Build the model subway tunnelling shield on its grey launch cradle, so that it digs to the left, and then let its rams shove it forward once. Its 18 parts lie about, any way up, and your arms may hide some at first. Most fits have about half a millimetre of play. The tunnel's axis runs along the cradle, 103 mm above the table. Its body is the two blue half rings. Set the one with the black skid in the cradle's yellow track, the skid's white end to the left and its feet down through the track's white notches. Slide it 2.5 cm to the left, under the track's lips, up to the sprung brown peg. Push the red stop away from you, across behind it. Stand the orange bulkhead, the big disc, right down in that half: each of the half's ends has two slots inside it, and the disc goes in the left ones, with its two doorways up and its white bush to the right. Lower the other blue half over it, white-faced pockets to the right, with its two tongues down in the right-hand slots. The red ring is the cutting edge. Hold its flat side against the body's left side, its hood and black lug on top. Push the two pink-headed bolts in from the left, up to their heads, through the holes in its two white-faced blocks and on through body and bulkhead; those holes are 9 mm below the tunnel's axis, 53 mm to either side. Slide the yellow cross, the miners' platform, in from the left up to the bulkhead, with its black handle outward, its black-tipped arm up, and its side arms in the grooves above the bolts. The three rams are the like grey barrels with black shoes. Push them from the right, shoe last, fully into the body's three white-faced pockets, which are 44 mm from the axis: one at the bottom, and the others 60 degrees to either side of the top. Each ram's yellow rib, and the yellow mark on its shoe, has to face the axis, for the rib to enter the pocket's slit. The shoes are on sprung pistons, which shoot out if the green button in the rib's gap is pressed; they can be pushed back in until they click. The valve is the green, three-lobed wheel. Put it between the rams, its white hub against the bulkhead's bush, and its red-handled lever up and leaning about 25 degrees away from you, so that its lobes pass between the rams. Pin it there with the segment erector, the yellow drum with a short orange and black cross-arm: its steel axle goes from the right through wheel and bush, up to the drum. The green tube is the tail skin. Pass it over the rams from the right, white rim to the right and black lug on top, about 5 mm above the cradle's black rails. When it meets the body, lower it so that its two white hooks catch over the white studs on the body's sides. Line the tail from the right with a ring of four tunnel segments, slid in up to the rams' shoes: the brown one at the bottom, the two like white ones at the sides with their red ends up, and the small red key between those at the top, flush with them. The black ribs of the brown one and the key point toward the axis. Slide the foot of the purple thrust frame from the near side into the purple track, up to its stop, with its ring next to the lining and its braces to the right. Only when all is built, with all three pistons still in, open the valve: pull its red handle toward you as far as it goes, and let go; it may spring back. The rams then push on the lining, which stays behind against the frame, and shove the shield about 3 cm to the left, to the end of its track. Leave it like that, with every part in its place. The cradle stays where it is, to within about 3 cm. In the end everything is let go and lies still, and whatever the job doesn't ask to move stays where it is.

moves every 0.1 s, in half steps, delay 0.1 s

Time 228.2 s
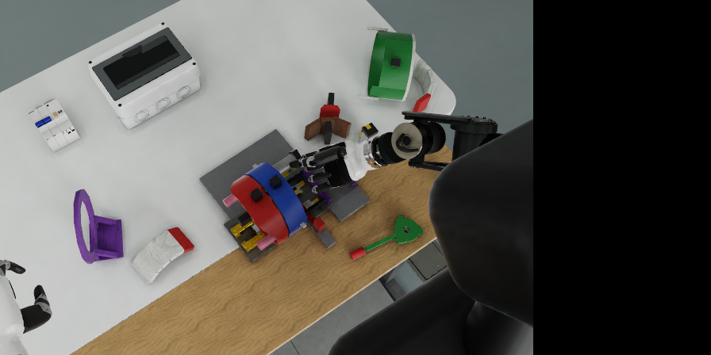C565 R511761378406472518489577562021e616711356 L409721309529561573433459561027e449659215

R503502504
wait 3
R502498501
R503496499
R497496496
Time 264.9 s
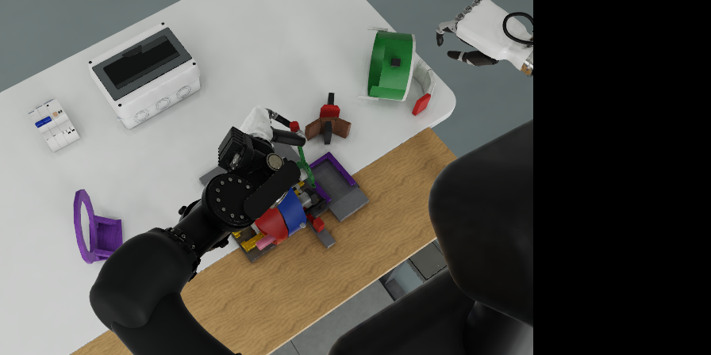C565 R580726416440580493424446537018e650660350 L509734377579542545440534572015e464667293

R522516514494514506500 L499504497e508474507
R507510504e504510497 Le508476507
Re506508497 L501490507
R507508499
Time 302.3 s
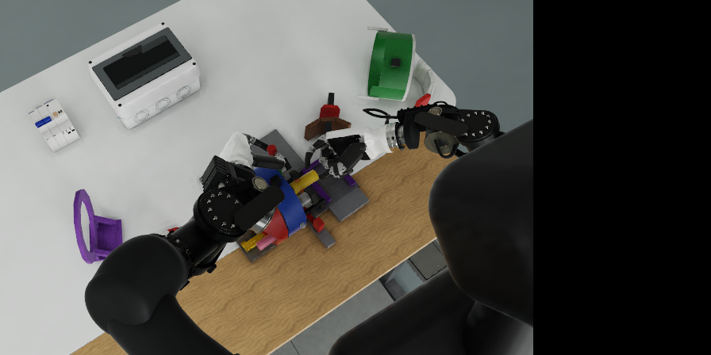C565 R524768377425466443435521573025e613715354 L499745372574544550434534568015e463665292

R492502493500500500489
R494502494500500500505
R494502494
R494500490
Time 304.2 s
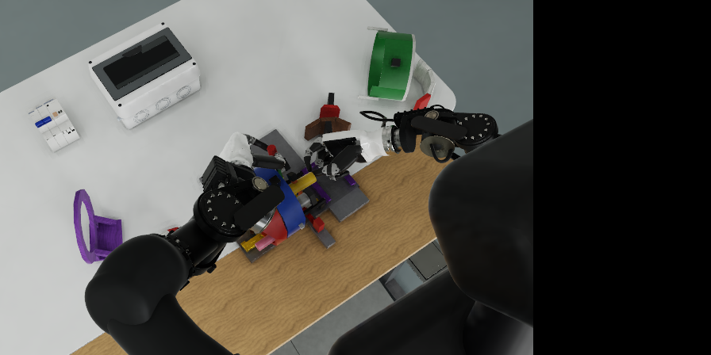C565 R522769376424467444436521574003e614715354 L499745372574544550434534567015e463665292

R491496492
R491494491
R493494492
R497496494
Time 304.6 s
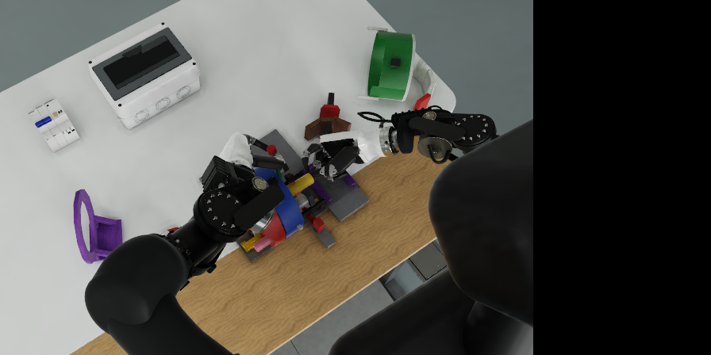C565 R521768375424467443436521574003e613715354 L499745372574544550434534567015e463665292

R497498496
hold
hold
hold
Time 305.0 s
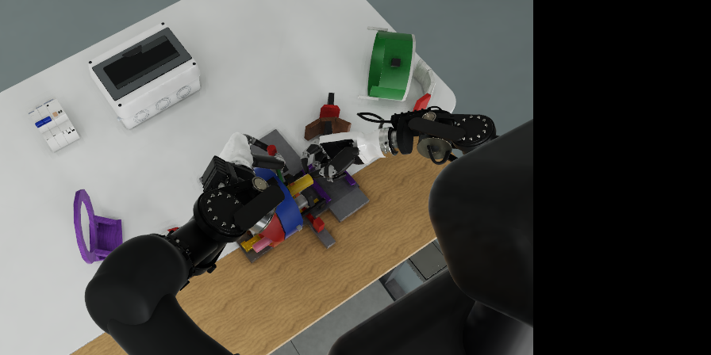C565 R520768375425467443435521573003e613715353 L499745372574544550434534567015e463665292

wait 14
R498500499
R499498497
R497500496
R497502496
R495504497
R493504496
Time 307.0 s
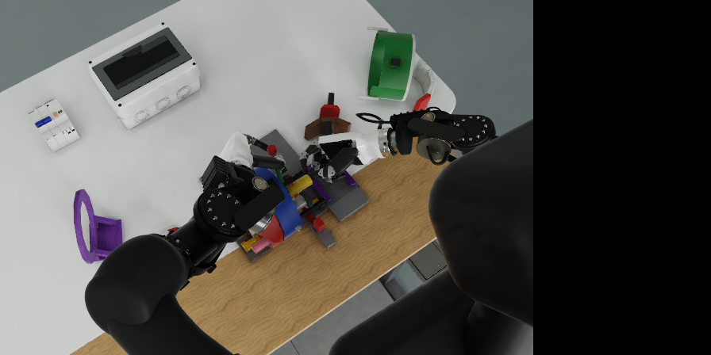C565 R520768374425467443435521573003e613715353 L499745372574544550434534567015e463665292

R493500496
R493498496
R495498497
R497500496
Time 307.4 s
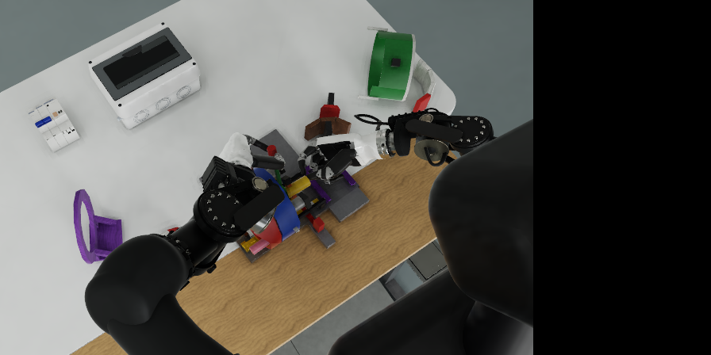C565 R519768374425467443435521573003e613716353 L499745372574545550434534567015e463665292

R498498499
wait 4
R497498496
R498496495
R496498495
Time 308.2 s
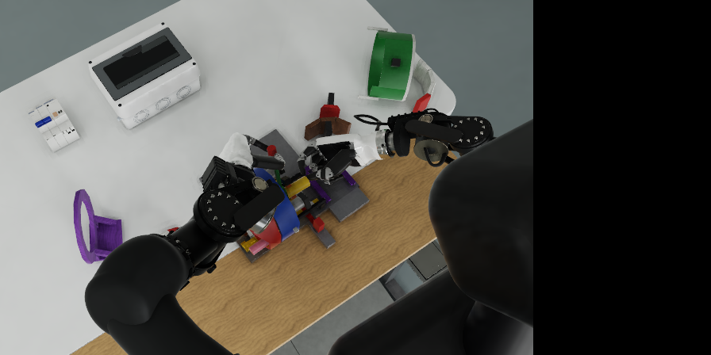C565 R519769373424467443436521574003e613716353 L499745372574545550434534567015e463665292

R494500494
R493500496
R491500495
R491498495
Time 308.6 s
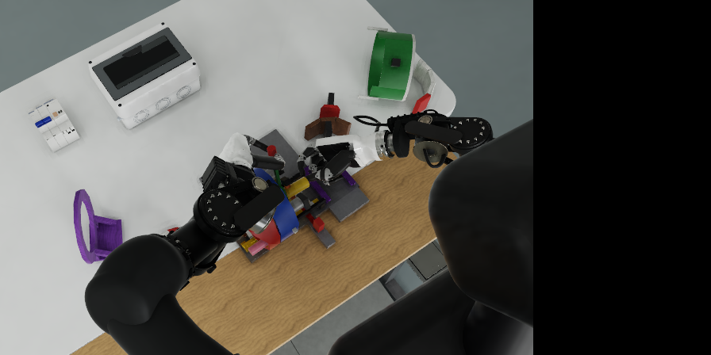C565 R519769373424467444436521574003e612716353 L499745371574545550434534567015e463665292

R490494497
R493494496
R494496494
R496496495
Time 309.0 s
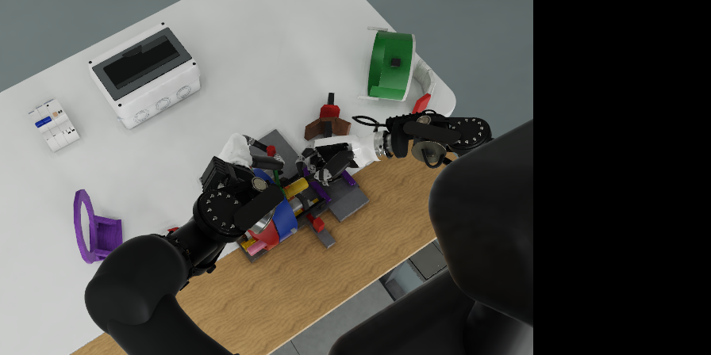C565 R518769373424467443436521574003e612716353 L499746371574545550434534567015e463665292

R496496495 L503498502
R496496495 L503498502
R496496495 L503498502
R496496495
R496496495
R496496495
R496496495
R496496495
R496494495
R496494495
R496496495
R495496497
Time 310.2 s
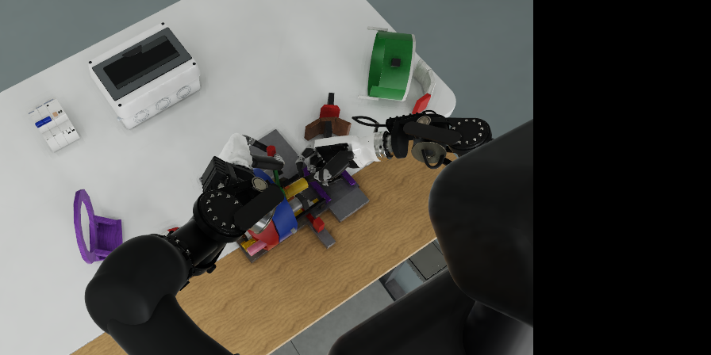C565 R518769373424468444436521574003e612716353 L499746371574545550434534567015e463665292

R502496501
R509494505
R515496511
R518498517
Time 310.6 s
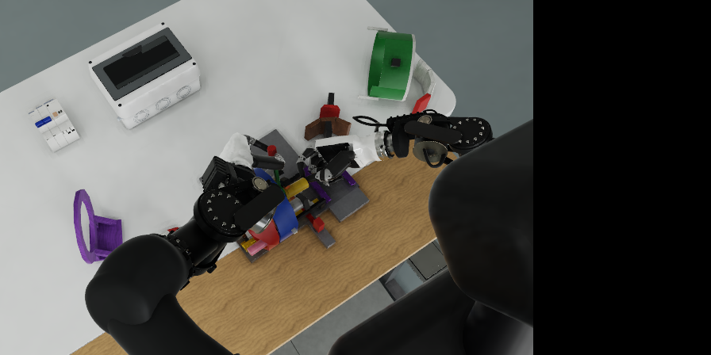C565 R519768373425466443435521573003e612716353 L499745372574545550434534567015e463665292

R515502518
R510502515
R505502512 L496502500
R506502510 L494502499
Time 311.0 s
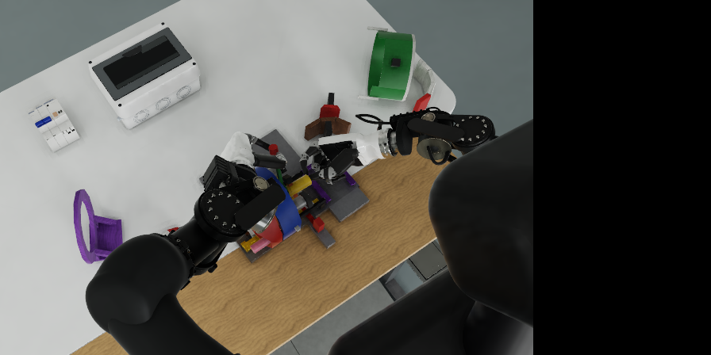C565 R520768374426466442434521572003e613715353 L500745372575544550435534568015e463665292

R504502509 L494502499
R504502509 L495502497
R503502506 L495502497
R502500505 L497502498
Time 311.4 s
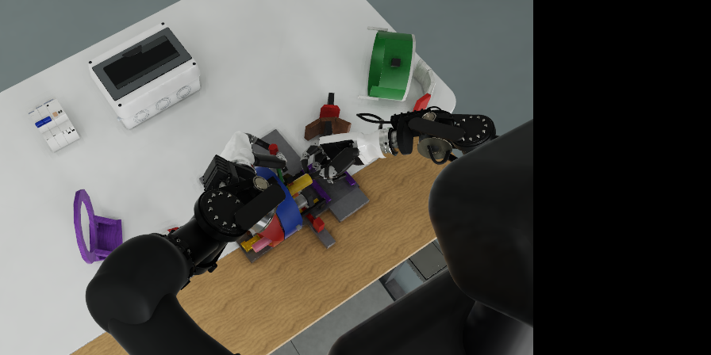C565 R521768374425466443435521573003e613715354 L500745372575544550435534568015e463665292

R503500504 L497502498
hold
hold
hold
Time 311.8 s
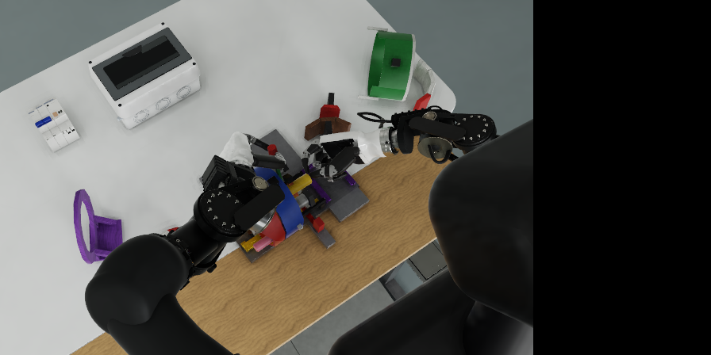C565 R521768375425466443435521573003e613715354 L500745372575544550435534568015e463665292

hold
hold
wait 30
L502500501500502500521
L502500501500502500521
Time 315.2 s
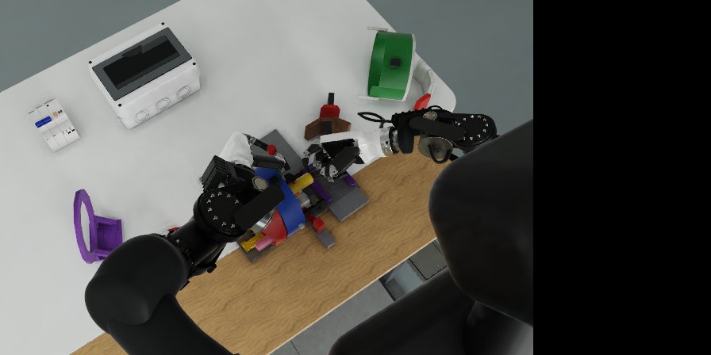C565 R521768375425467443435521573003e613715354 L499745372574544550435534568015e463665292

L502500501500500500514
hold
hold
R498500499500500500505
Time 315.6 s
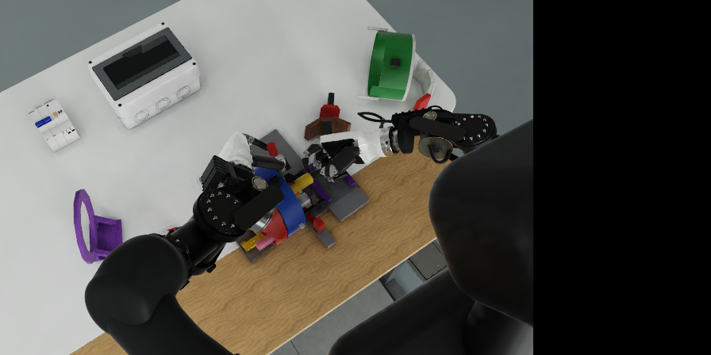C565 R521768375425467443435521573003e613715354 L499745372574545550434534568026e463665292

R498500499500500500505
hold
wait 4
R497500496
R496500495
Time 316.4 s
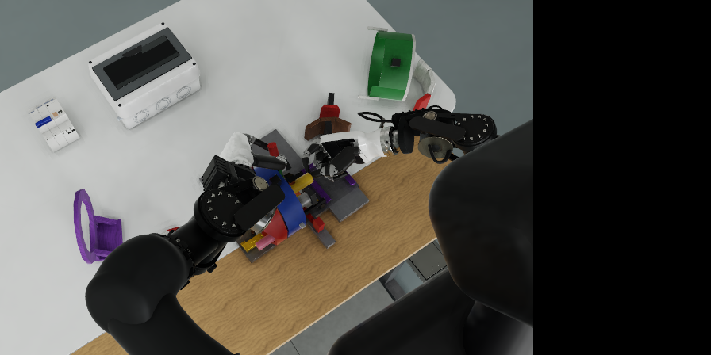C565 R521768375425467443436521574003e613715354 L500745372575544550435534568027e463665292

R497500494
R495500493
R495500493
R497500494
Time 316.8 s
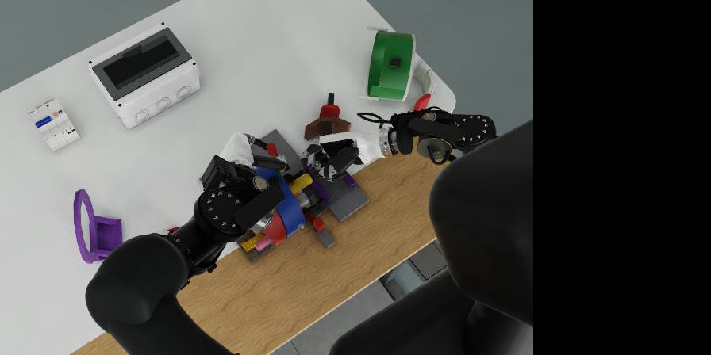C565 R520768375425467443436521574003e613715353 L500745372574544550435534568027e463665292

R497500496
hold
hold
hold
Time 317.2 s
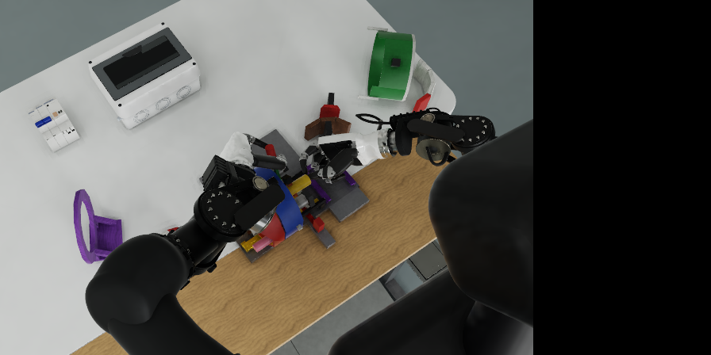C565 R520768374425467443435521574003e613716353 L500745372574544550435534568027e463665292

hold
hold
R518500513 L488486493
R536500525 L475474484
R551492544510496494500 L454462472
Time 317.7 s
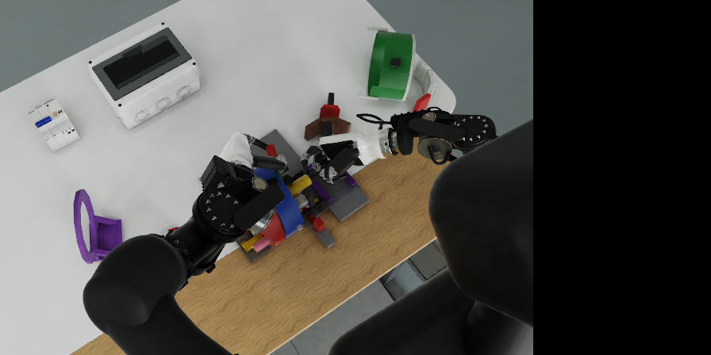C565 R522768374426466443435521573003e614715354 L499744371575544549435534568027e462663291

R552482554522490489500 L442458465
R544466557538484482500 L418462454508500507500
R535458552547480478500 L404468446514500512500
R532454553554478477500 L391476437518498517500
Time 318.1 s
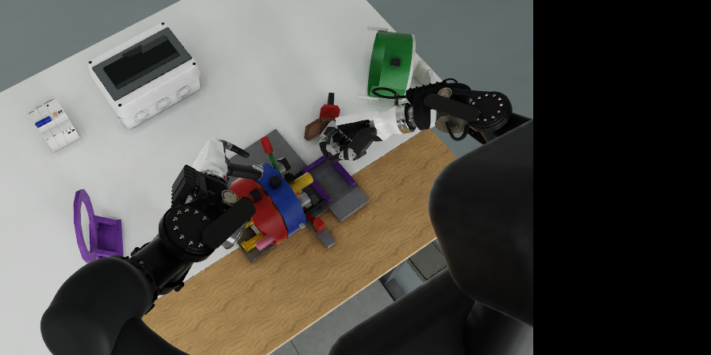C565 R531764383429485431429515569003e618708358 L487737363574545549435530570027e454657281

R537458553558478475500 L386478434521498519500
R539462556560480479500 L384480428520496518500
R540464559561482481500 L385482427517492519500
R544470564562482484500 L386482425514492519500e473500389
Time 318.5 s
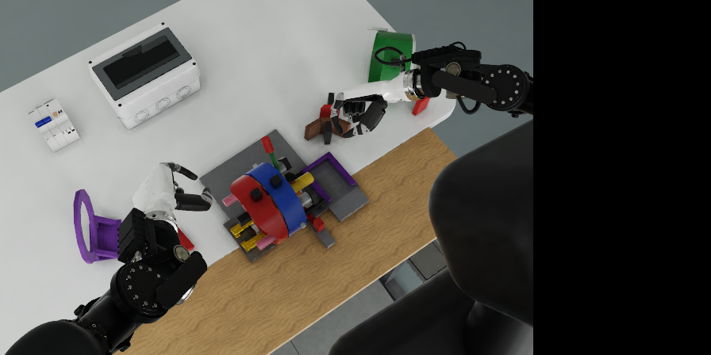C565 R538757392442526423420501560003e624697363 L466733350568548556432511573027e446653263

R545474567562482484500 L389482424513492519500e480504388
R544478568562484484500 L383492414509488521500
R542478567562484484500 L389490412510490524500
R542478565561484481500 L394482420510492526500
